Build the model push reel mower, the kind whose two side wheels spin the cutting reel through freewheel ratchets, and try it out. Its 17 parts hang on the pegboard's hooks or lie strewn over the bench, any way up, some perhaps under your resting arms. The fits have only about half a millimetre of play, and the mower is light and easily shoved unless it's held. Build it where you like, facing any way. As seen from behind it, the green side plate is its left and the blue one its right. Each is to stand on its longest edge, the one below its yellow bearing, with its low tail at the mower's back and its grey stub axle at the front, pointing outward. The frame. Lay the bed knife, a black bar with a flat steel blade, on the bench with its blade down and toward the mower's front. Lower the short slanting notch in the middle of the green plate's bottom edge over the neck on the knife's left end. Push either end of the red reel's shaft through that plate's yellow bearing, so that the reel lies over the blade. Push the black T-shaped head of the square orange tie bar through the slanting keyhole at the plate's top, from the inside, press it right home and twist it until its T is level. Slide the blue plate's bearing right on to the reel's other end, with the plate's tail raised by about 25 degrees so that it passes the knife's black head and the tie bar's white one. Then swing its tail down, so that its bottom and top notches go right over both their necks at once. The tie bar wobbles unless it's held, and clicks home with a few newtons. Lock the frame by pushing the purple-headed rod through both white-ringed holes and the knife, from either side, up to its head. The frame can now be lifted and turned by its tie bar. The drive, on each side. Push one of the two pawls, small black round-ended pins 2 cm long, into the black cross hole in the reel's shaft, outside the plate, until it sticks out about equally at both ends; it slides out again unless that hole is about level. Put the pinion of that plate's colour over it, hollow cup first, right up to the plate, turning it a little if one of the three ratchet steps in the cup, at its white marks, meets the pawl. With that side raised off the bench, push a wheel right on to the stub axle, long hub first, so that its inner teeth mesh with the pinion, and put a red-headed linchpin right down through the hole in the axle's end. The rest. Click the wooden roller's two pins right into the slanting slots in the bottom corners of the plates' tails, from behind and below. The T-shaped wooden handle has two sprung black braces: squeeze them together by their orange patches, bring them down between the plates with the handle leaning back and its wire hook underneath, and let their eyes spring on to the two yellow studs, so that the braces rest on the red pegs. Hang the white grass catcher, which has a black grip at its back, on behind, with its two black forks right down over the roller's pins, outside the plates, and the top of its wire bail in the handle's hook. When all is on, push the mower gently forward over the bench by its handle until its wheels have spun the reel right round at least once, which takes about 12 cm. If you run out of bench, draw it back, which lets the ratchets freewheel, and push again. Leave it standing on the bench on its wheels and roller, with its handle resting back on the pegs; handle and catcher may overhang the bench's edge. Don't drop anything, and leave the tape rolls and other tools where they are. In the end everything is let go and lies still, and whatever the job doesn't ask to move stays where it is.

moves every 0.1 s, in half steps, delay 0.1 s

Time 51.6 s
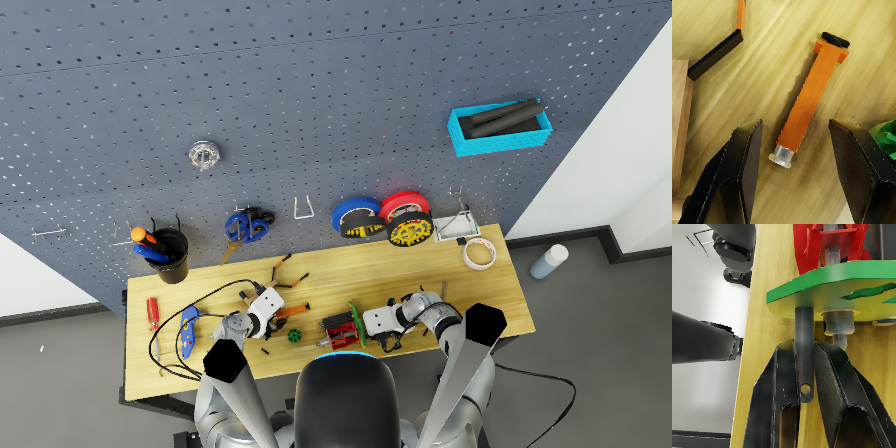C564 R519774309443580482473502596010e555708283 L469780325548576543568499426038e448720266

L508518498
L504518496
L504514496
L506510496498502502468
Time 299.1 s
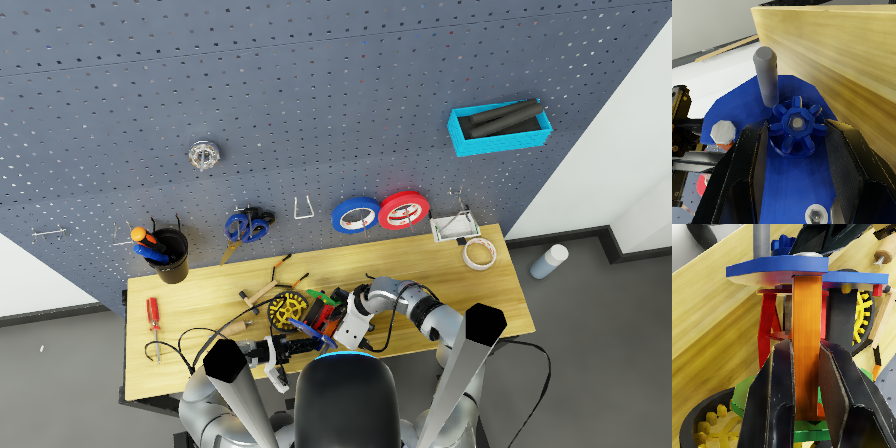C564 R497759313444582489422453542013e551703289 L491767303594529521468593517031e444716268

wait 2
L500500502500500502514
L500500502500500502511
L500498500500502500507
R504500502
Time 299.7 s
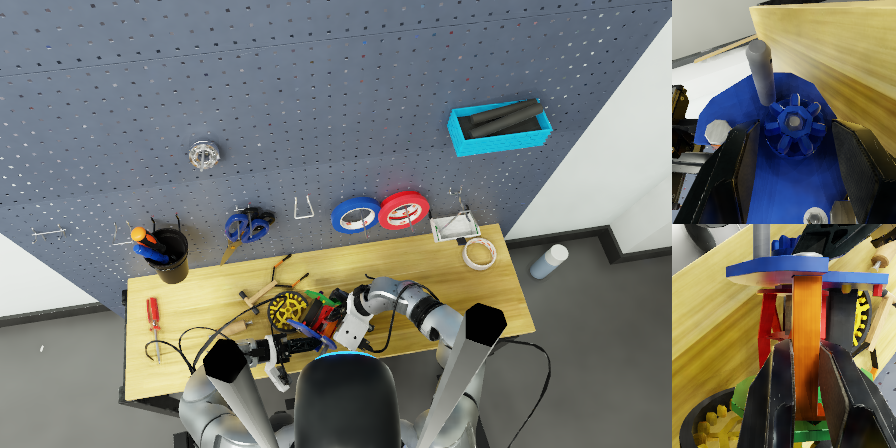C564 R497758313443582488422452541013e551703289 L491767304593529521467593518040e444716269

R504500502
R502500502
L474494495500500502500
L450486492500498504500
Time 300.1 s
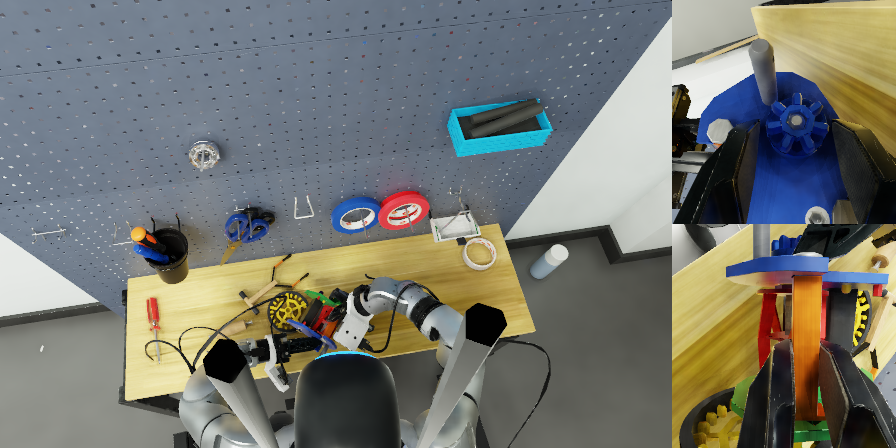C564 R497758313444582488422452541013e551703289 L490767304593529521467593518040e443716268

L450490500499496518500
L474496507499496528500
L489498518500494536500
L493500522500492538500
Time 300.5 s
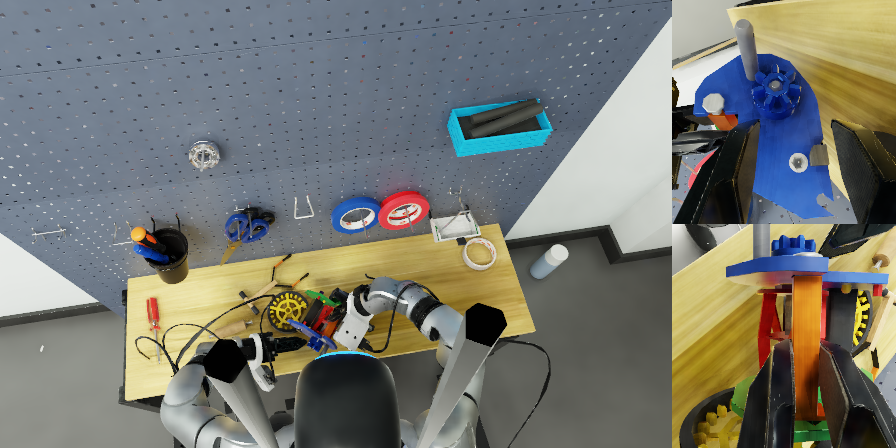C564 R497758313444582488422453541013e551703289 L482766304588542522454587518040e437711267

R514500511494514496490 L493500526500490540500
R527502521486528491490 L497498530502492538500
R537500528483538487490 L491498530502492540500
R537502526479538487490 L489500528502490540500
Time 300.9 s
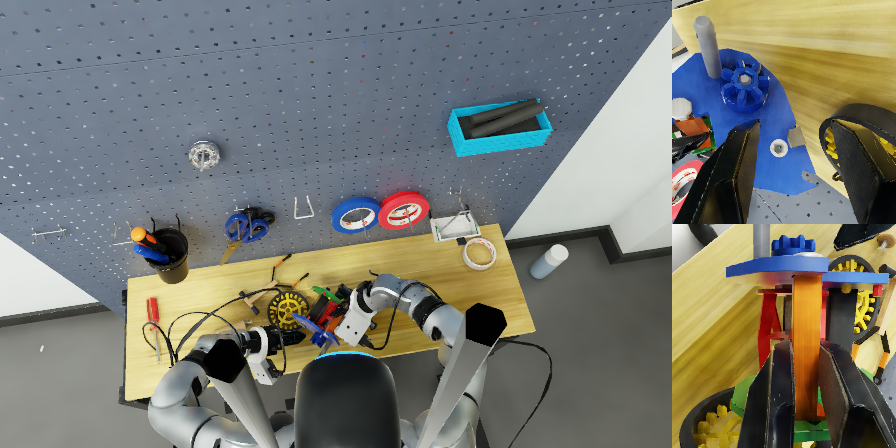C564 R500758315446583490425457551013e552703289 L480767308573563525432572516040e434707267

R539504524479540487490 L489500528502490540500
R537504524479538487490 L491498528502492538500
R537504526479540487490 L489498530502492540496
R541504526479540485490 L493498526500492538500
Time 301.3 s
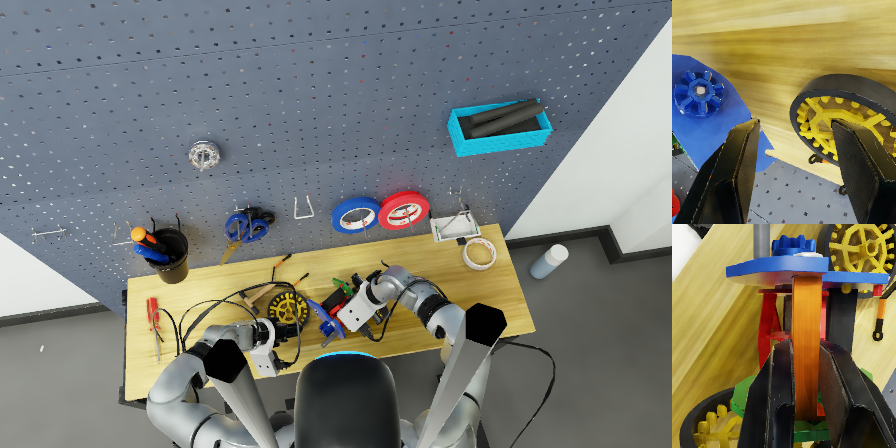C564 R507759320451587492438472574013e553702289 L476769313550582529413548514039e434705270

R537502526481538487490 L495498524500492538500
R531500523482532489490 L493500520500492534500
R527502517486526489490 L493500516501494526500
R518502509492514494490 L493500516501494526500
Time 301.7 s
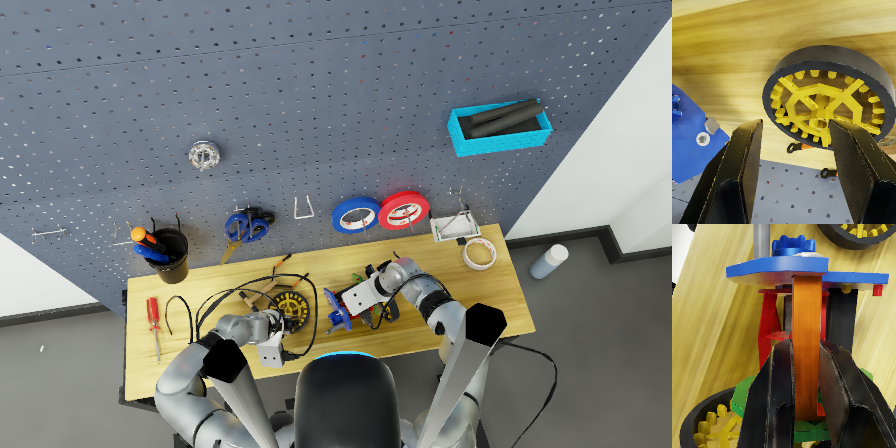C564 R512759324455589492452483586013e552701290 L474769317531590532405529511037e437705273

R510502502496504496490 L495500516501494526500
R506500500 L493500516501494526500
L489500516501494526500
L491500516501494526500
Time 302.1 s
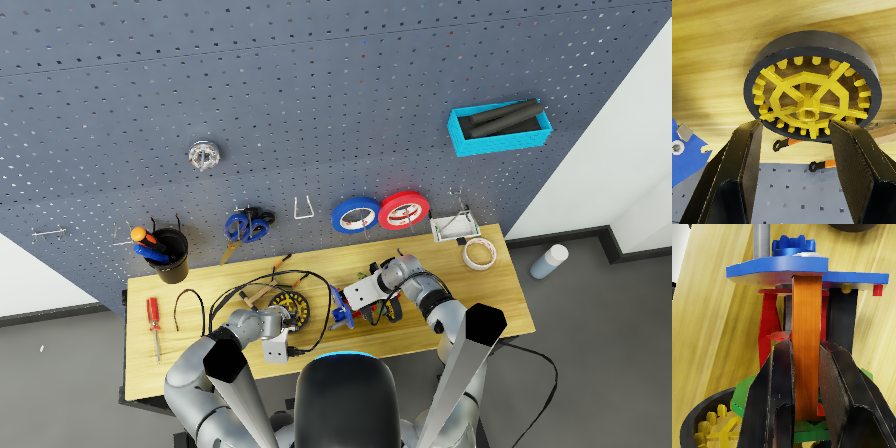C564 R513759325456590492456486589013e551701290 L473769319515593533401513509037e440706276

L491500518501494526500
L491500512499494518500
L498500506500496508500
hold
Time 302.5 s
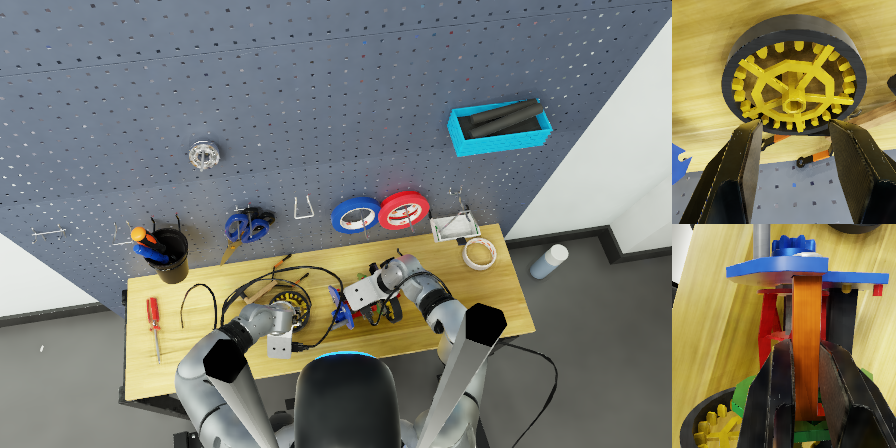C564 R513759325456590492455487588013e551701290 L472770321502594534400499507037e443707279

L504496504
L504496504
L504496504
L504496504
L504496504
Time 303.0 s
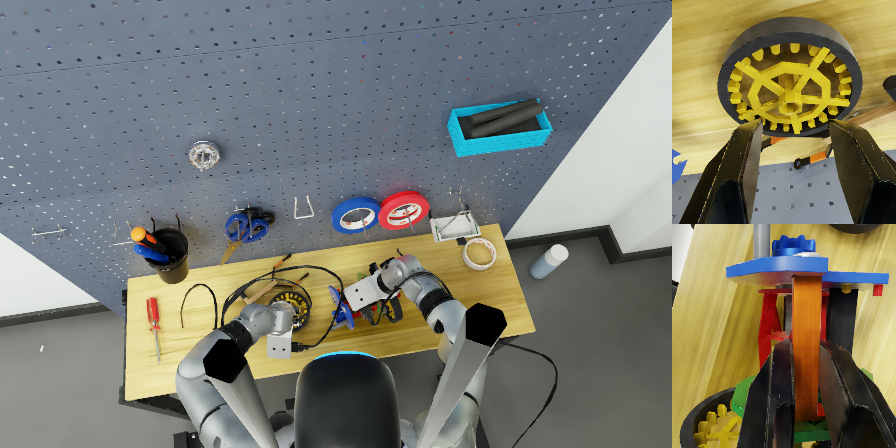C564 R513759325457590492455487588013e551701290 L471770321501594533400499506037e444707279

L502496502
hold
hold
hold
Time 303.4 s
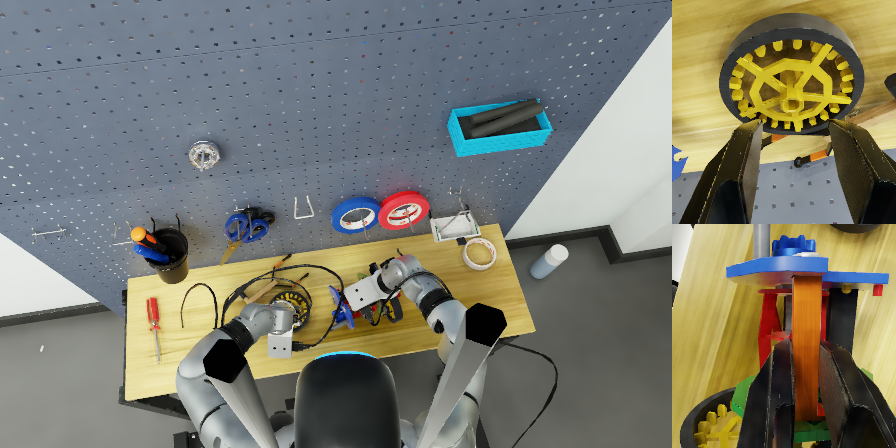C564 R513759325457590492455487588013e551701290 L472769322501594534400499506037e444707279

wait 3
L500512504
L502520508500498498500
L499526512
L496520510
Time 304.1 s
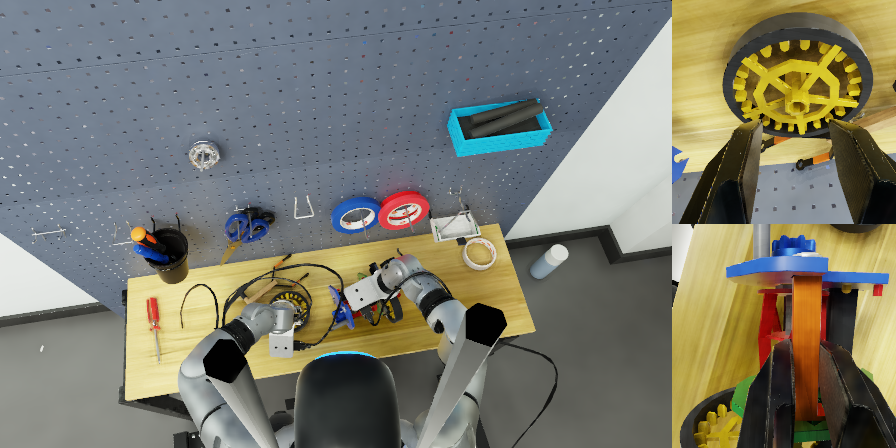C564 R513759325457590492455487588013e551701290 L473771322503594533400501505037e445707279

L494518508
L496518506
L498518506
L498518506
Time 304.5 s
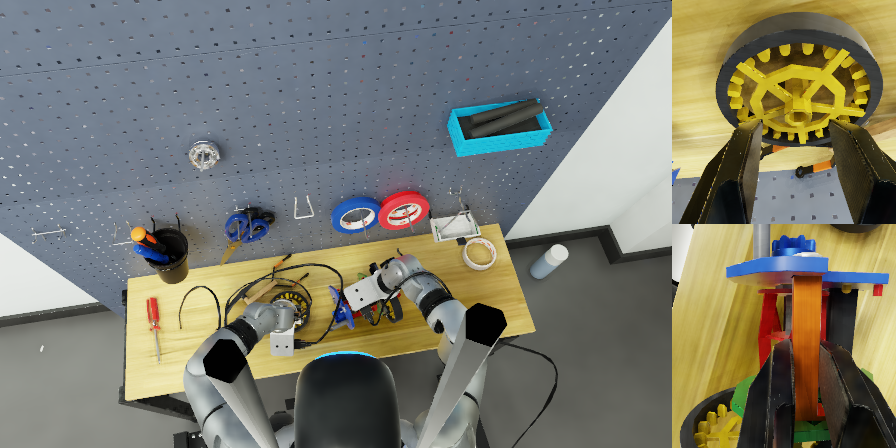C564 R513759325457590492455487588013e551701290 L473774324503594533400501504037e447708280

L496514506
L496510504
L498506502
L498506502
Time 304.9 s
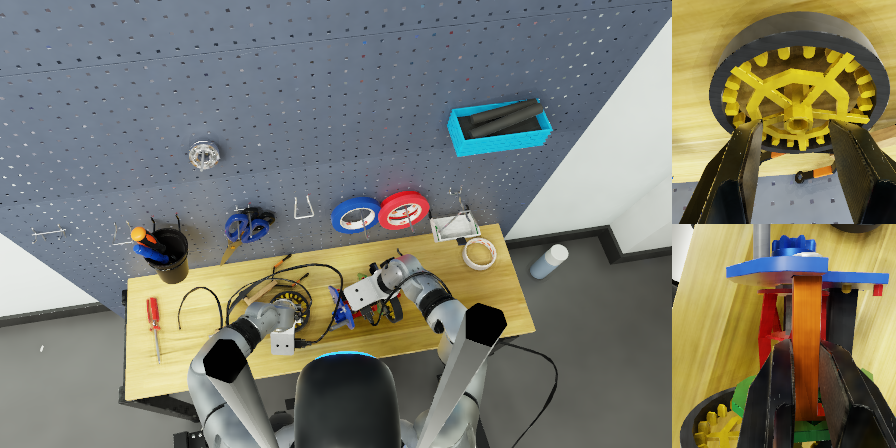C564 R513759325457590492455487588013e551701290 L472776324502594533400501504037e448709280

L500504500500502502463
L498504500500502502463
L498502500500502502478
L500502500500502502486
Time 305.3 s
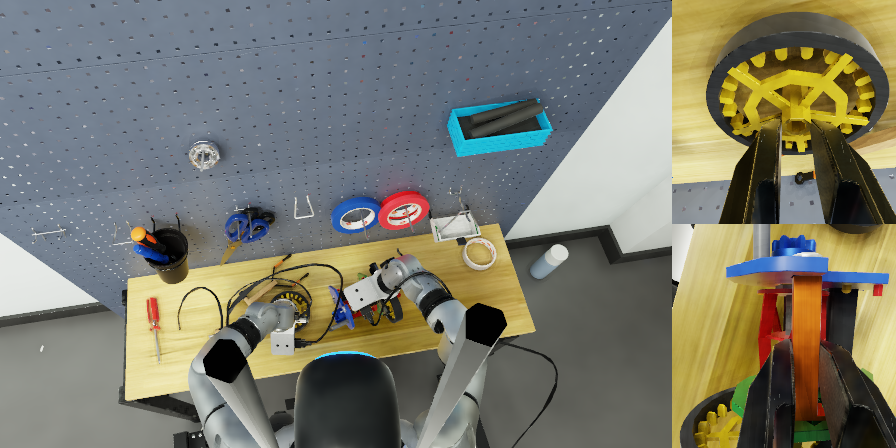C564 R513759325457590492455487588013e551701290 L472776324503594533400501504016e448709280

L498502500500502502486
L498502500500502502486
hold
hold
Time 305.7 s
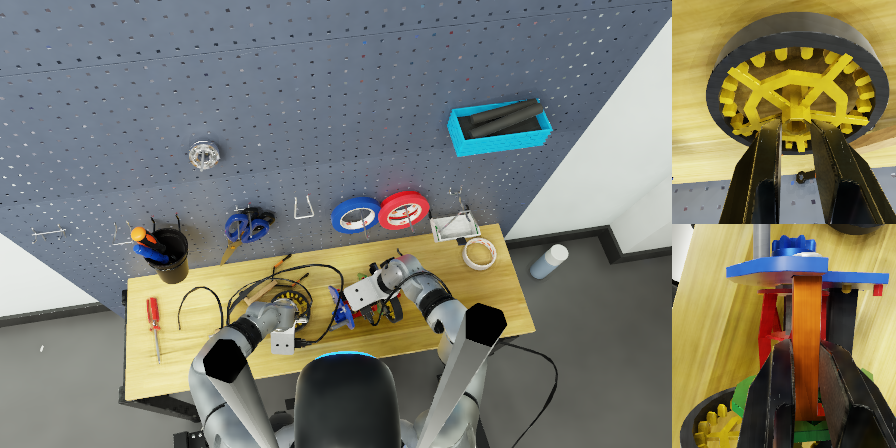C564 R513759325457590492455487588013e551701290 L472776325502594534400501505016e448709281

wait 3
L502484494502498494490
L504466490503498486490
L515460485507494470490
L523462487510492458490
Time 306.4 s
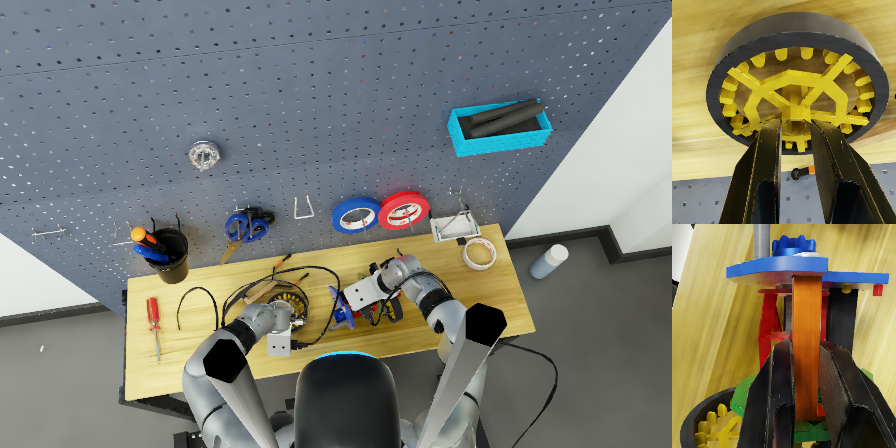C564 R513759325457590492455487588013e551701290 L471774323504594534400503504016e445708279

L525468485512490453490
L531466489514492451490
L526464493516490453490
L528464493516490451490
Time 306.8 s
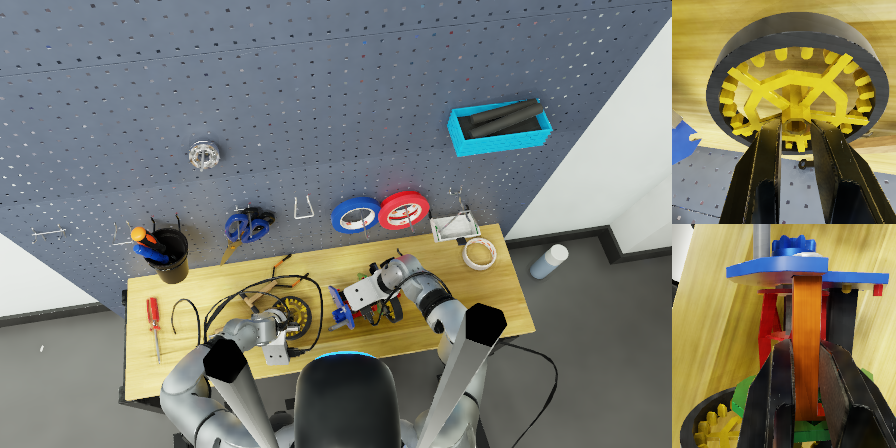C564 R513759325457590492455487588013e551701290 L473770319524589540404526500016e437708271

L522466491514488453490
L520466493516488453490
L518466493516488453490
L518468493516488453490
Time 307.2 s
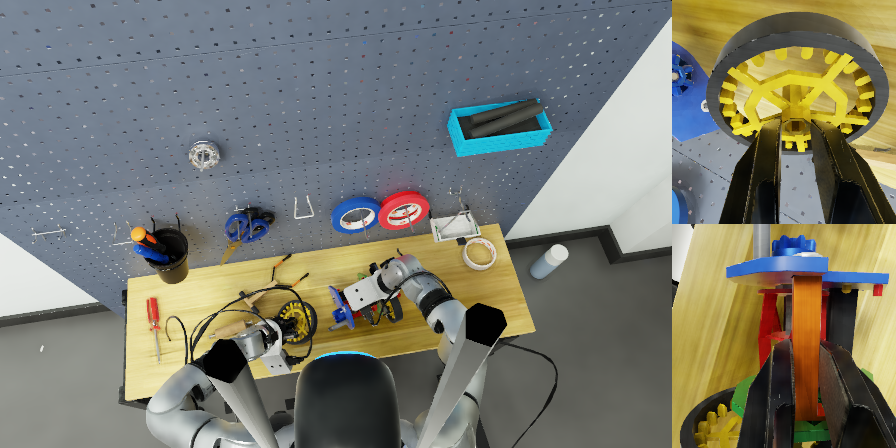C564 R513759325457590492455487588013e551701290 L477767315544577547414551497016e433708264

L516470493516490453490
L514472493516488453490
L510476490514488455490
L504480492514486457490
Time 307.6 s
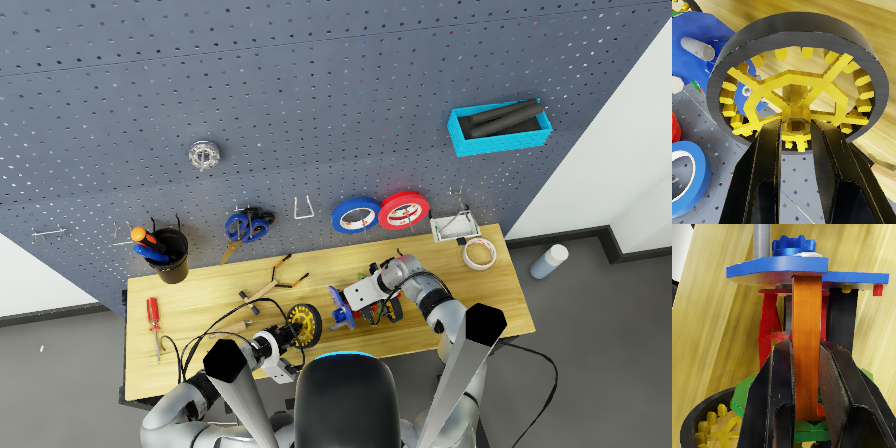C564 R513759325457590492455487588013e551701290 L480764312560557556432574498016e432710257

L508482490514488455490
L507486488514488455490
L505488488512488456490
L505490486512486456490
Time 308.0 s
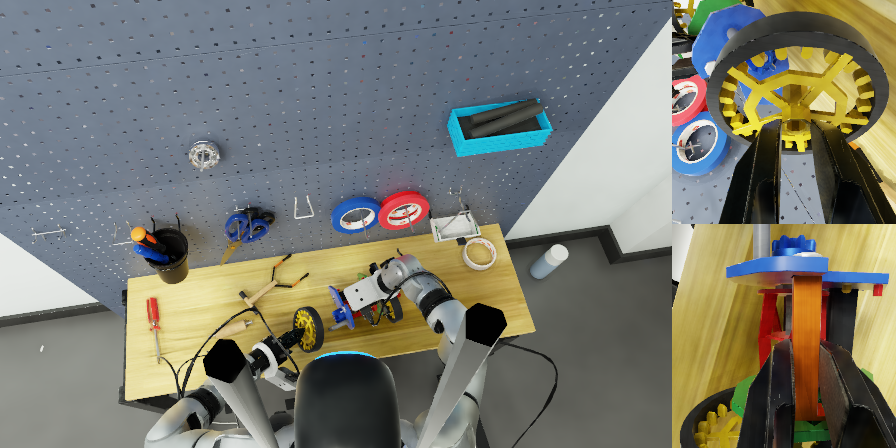C564 R513759325457590492455487588013e551701290 L483762309570535562454589501016e434714253

L503494484512486456490
L503496482512488456490
L503498484512488458490
L507502482508488458490
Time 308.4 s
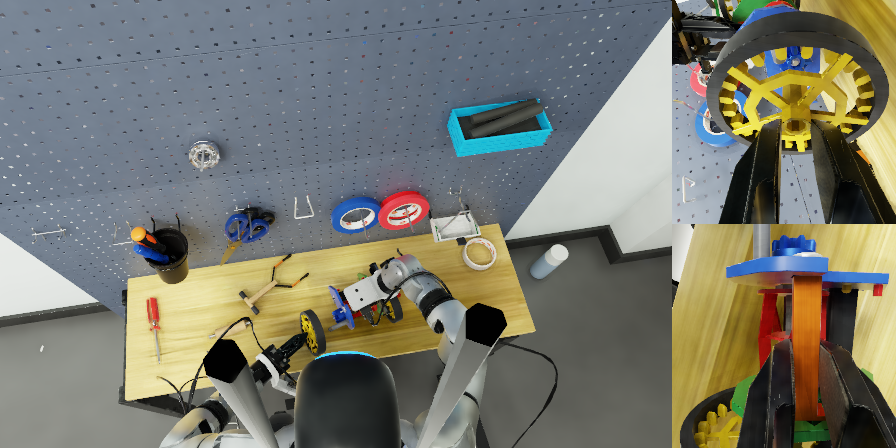C564 R513759325457590492455487588013e551701290 L485761307572515568475597506016e438718251

L507502484505492470490
L500506492501494486490
L506500498500496494490
L514498503498498494490
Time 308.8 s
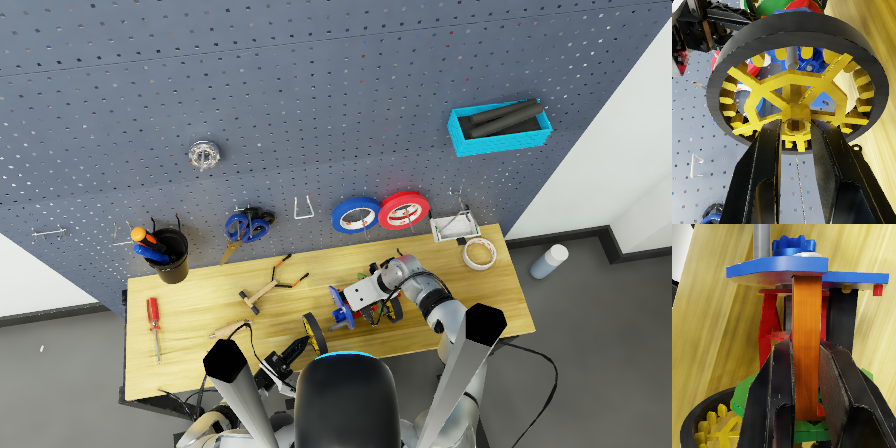C564 R513759325457590492455487588013e551701290 L486761306571501571489599508016e443722251

L514500505
L516500505
L510502500
L504502498
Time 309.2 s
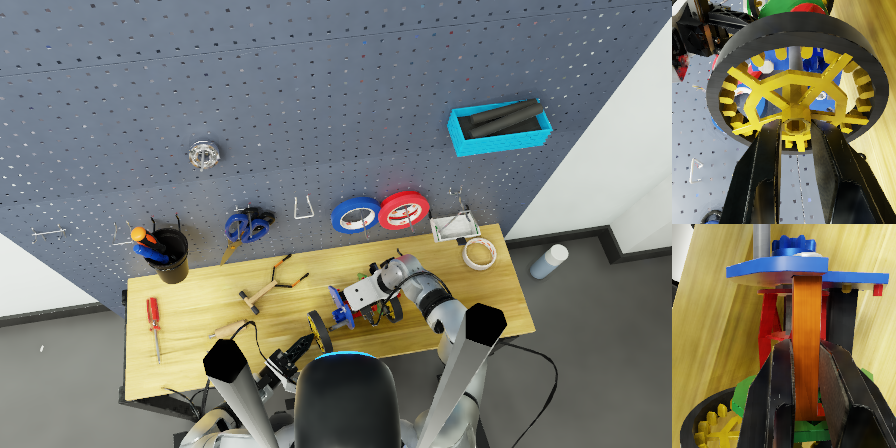C564 R513759325457590492455487588013e551701290 L488761307571501571490599508016e444722251

hold
hold
hold
hold
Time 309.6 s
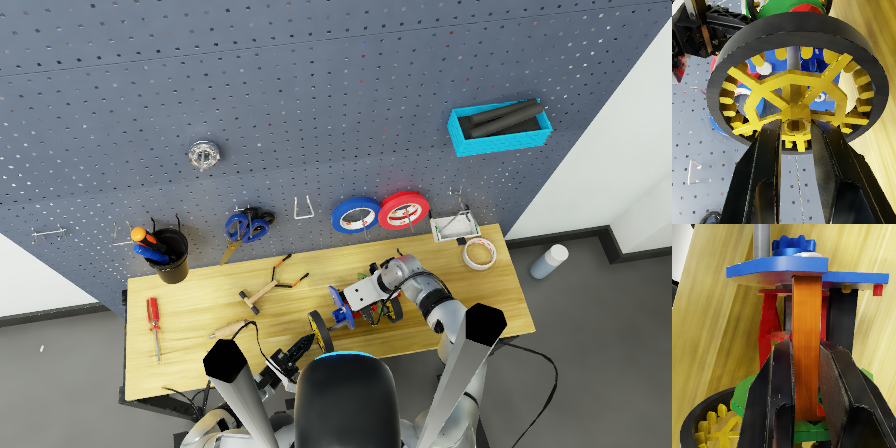C564 R513759325457590492455487588013e551701290 L489762307571501571490599508016e444723252

hold
hold
L502498496
hold
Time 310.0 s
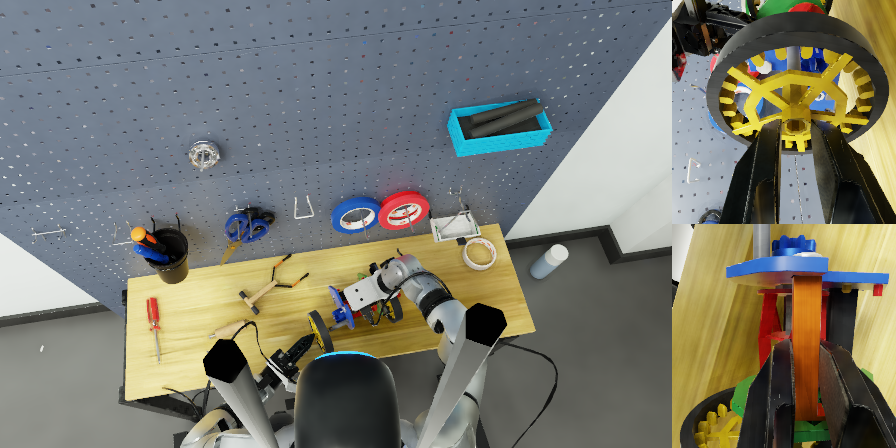C564 R513759325457590492455487588013e551701290 L489761307570501571491599508016e444723251

hold
hold
hold
L500500500502498500490
L500502500
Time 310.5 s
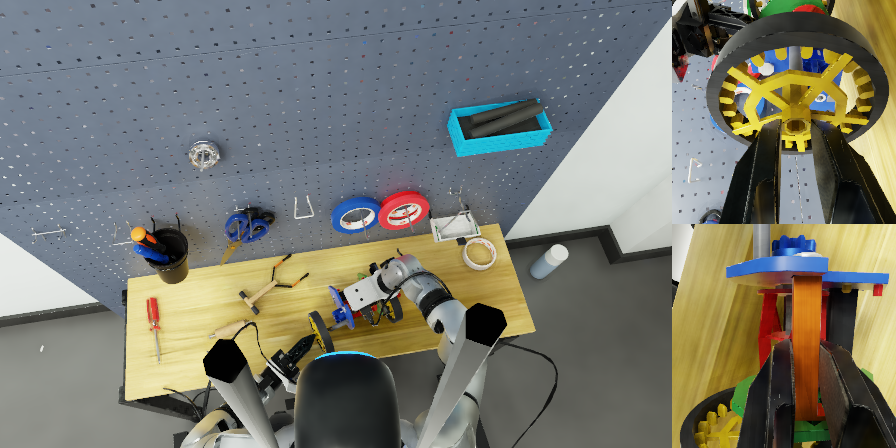C564 R513759325457590492455487588013e551701290 L489761307570501572491599508016e445723251

L500502500504498500490
L498504500504500502490
L504502502
L510502504
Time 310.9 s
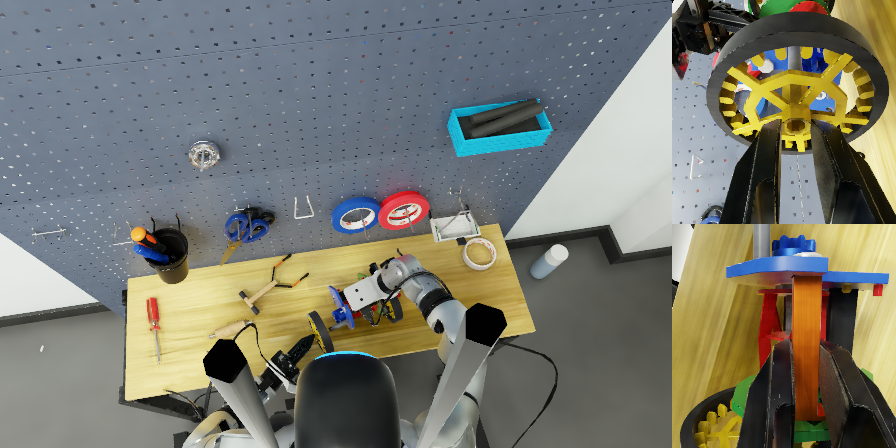C564 R513759325457590492455487588013e551701290 L489762307569499572491599509016e445723251

L514500507
L514502507
L510500504
L506500504
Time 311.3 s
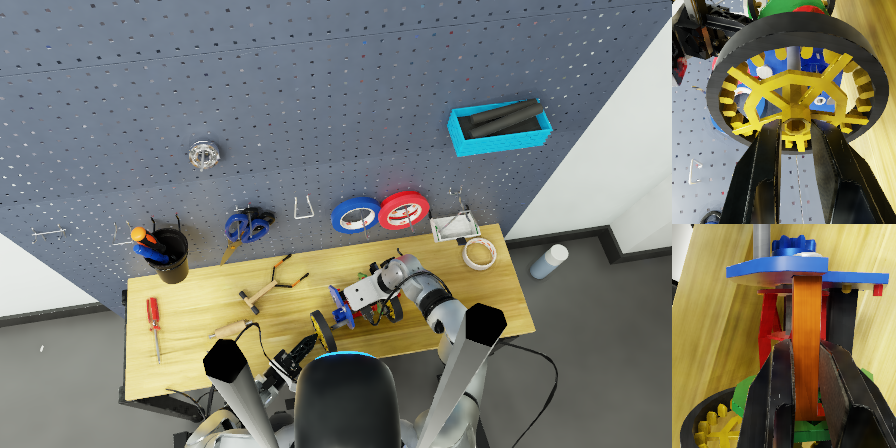C564 R513759325457590492455486588013e552701290 L490762307569499572492599509016e446724252

hold
hold
hold
hold
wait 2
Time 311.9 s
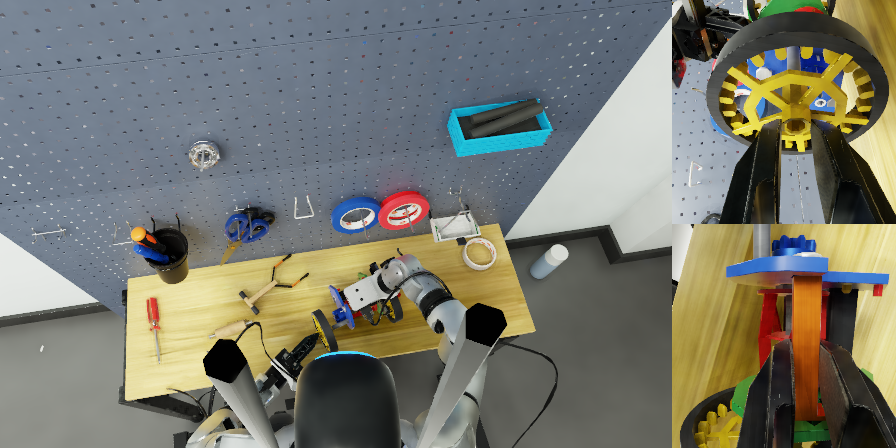C564 R513759325457590492455486588013e552701290 L491762308569499572491599509016e447724252

hold
L510500504
L518500509
L516500507
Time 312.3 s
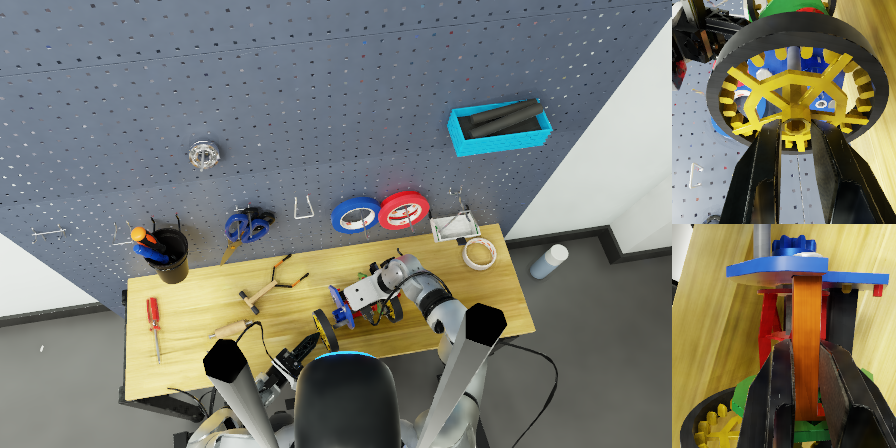C564 R513759325457590492455486588013e552701290 L492762308569499572491599510016e447724252

L514500507498500500490
L514500507
L516500509
L516500509
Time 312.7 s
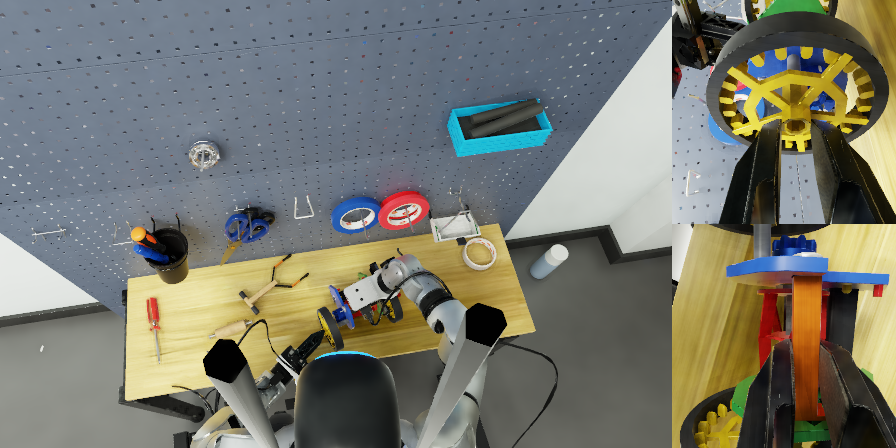C564 R513759325457590492455486588013e552701290 L494762309569500572491599509016e448725253

L516500509498500500490
L516500509
L510500506
L506498504
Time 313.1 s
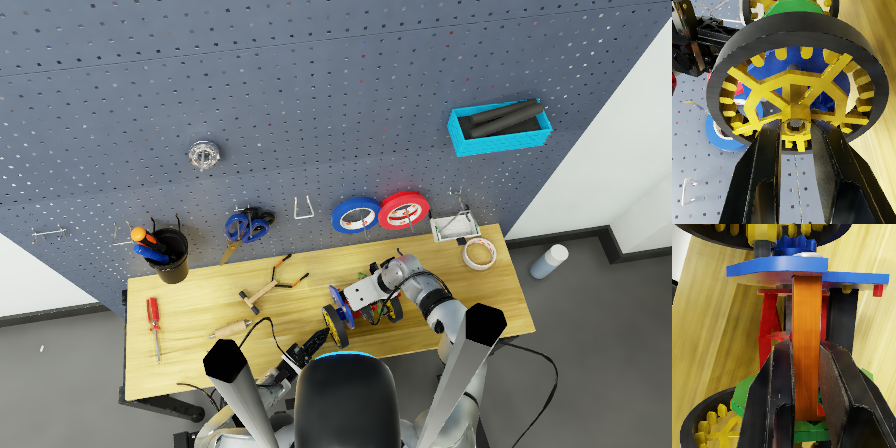C564 R513759325457590492455486588013e552701290 L497762311570500572491599509016e450725254

hold
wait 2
L506498504
L510500504
L512500507
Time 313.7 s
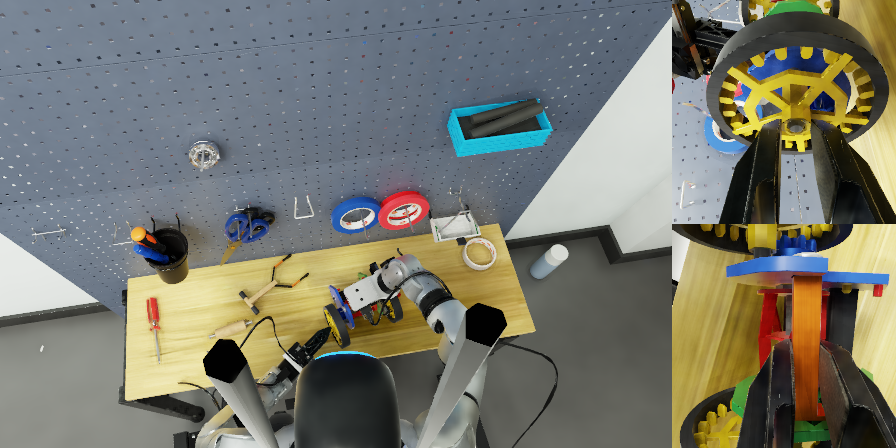C564 R513759325457590492455486588013e552701290 L498762311570501572491599508016e451725255

L512500507502502500490
L512500507
L512500507
L508498504
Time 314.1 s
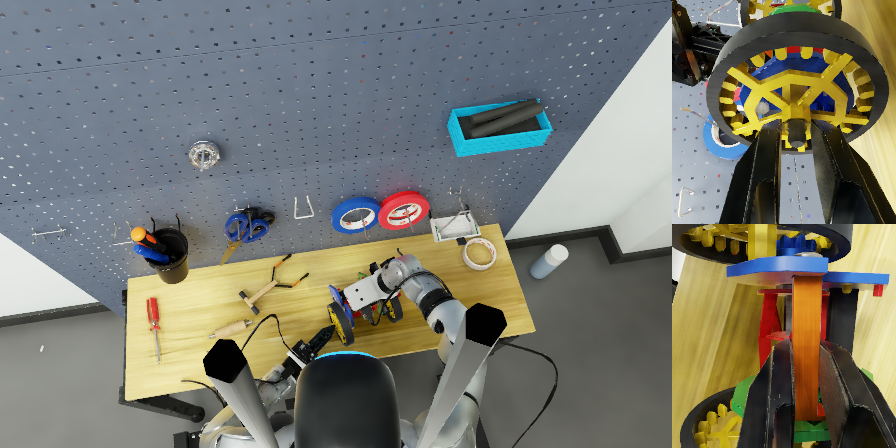C564 R513759325457590492455486588013e552701290 L500762312570500571491599509016e452726256

L506498502
L504498502
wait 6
L502500500500500500514
L502500500500500500511
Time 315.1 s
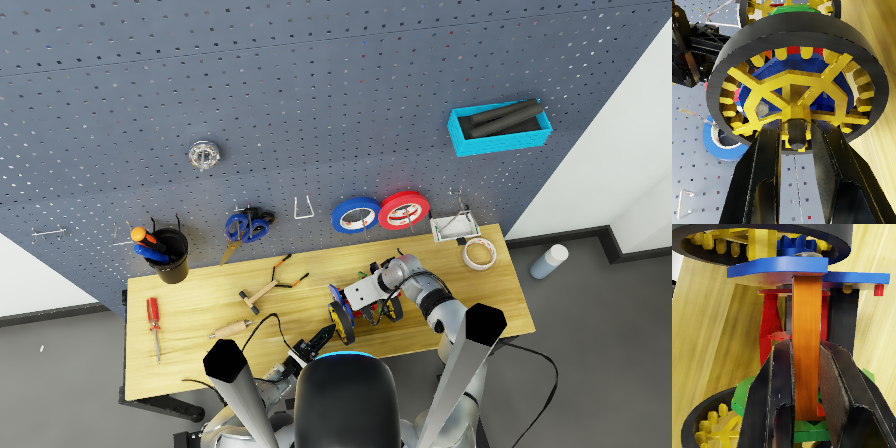C564 R513759325457590492455486588013e552701290 L500762313570501572490599509016e452726256

L502500500500500500509
L498502496
L498502496
L500502496
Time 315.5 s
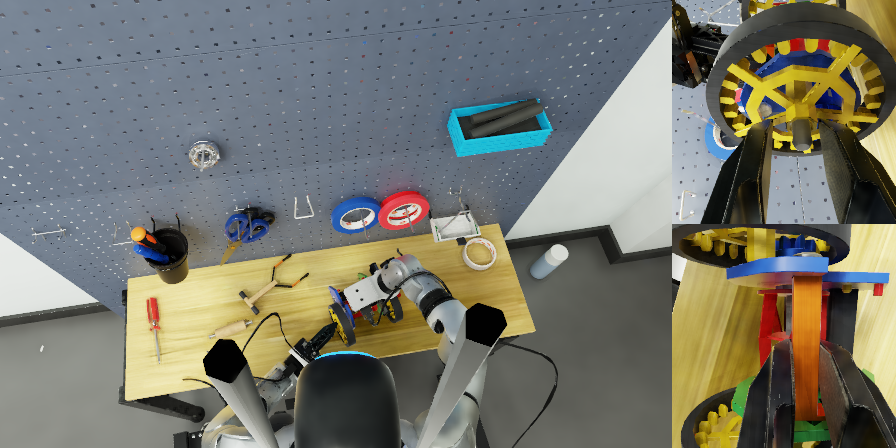C564 R513759325457590491454487588013e551701290 L501762313570500572490599510026e452726256

L477502477498500502500
L456502456
L442496459487494513500
L441488475479490523500
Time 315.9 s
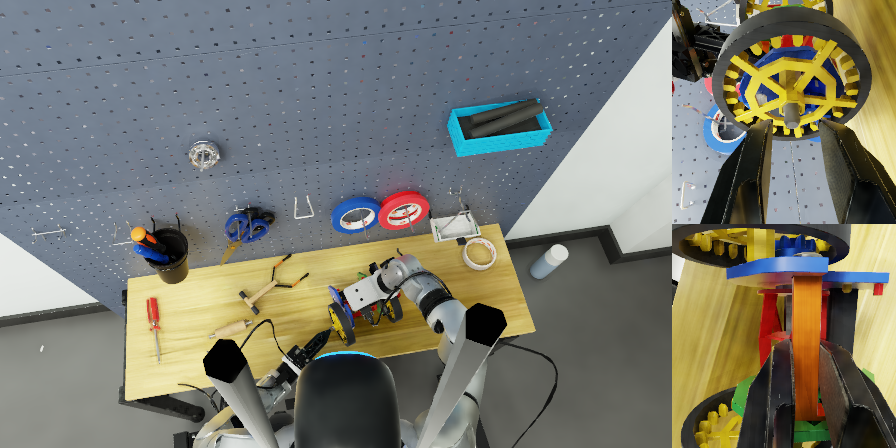C564 R513759325457590492455486588013e551701290 L495763308570504572488599507026e448724253

L442482489473486529500
L440480499473482529500
L438484499471482529500
L440486497471482527500
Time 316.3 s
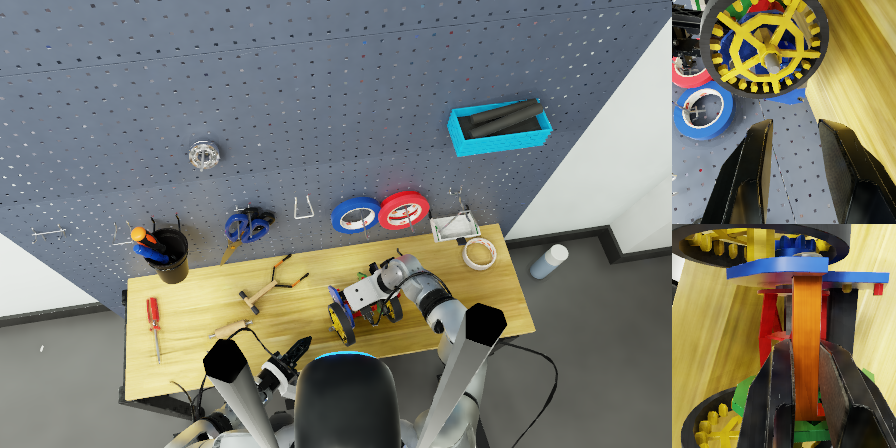C564 R513759325457590492455486588013e551701290 L485762305562528573469594490026e436716246

L434492497471482529500
L436494497471482529500
L434500495469482531500
L434500495469482531500
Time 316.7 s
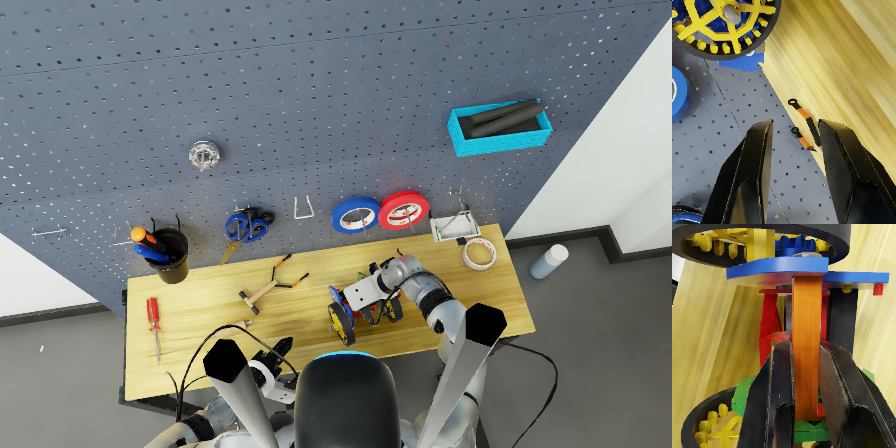C564 R513759325457590492455486588013e551701290 L472761303546555570451581468026e429707244

L434506493469482531500
L430508493468482533500
L430514491468482533500
L428514493470484533500
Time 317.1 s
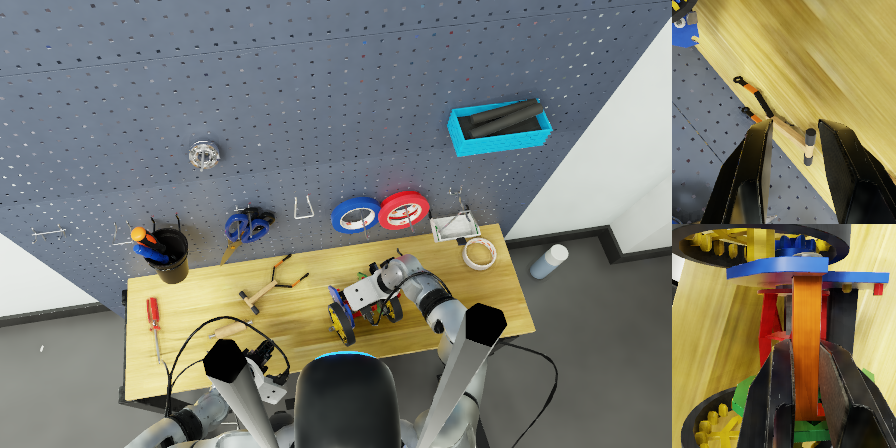C564 R513759325457590492455486588013e551701290 L463763301529573562442565451026e426702246

L428518493470484533500
L426520493470484533500
L424526491468482535500
L423530486466482535500
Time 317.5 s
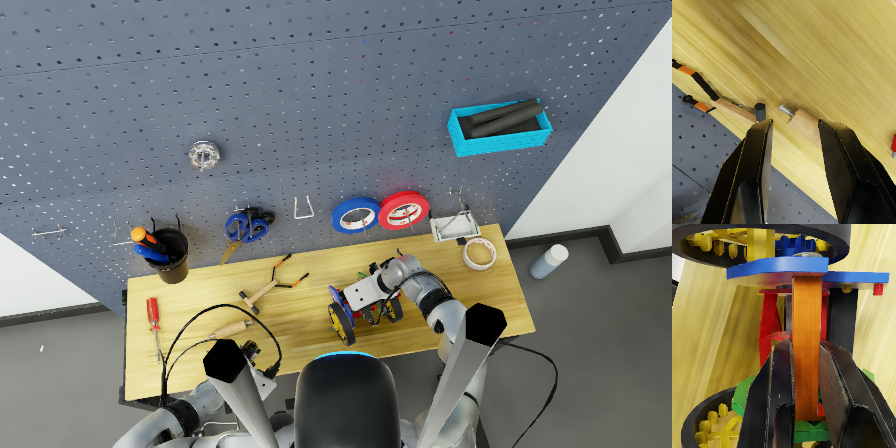C564 R513759325457590492455486588013e551701290 L452766301509586549436543437026e425700248

L427530485468484533500
L437528485473486529500
L445524487477488525500
L462514492487490515500
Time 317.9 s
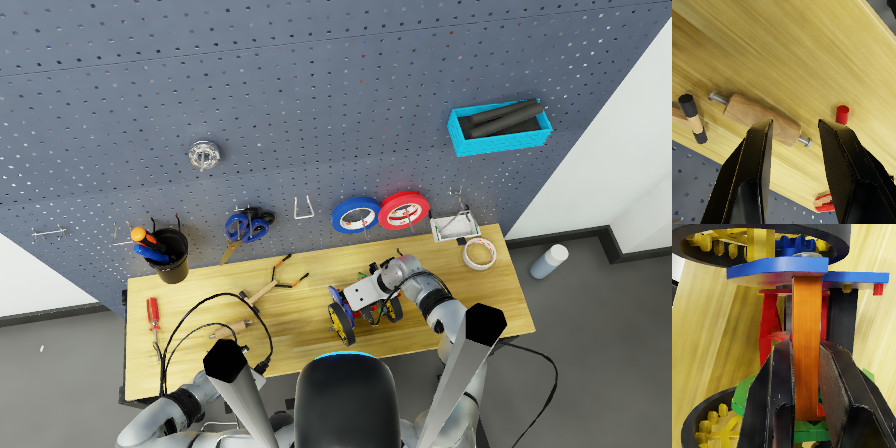C564 R513759325457590492455486588013e551701290 L442771298490594534435520427026e426702252

L466510494489492514500
L470508497491492512500
L468508499491494512500
L468508497491494512500
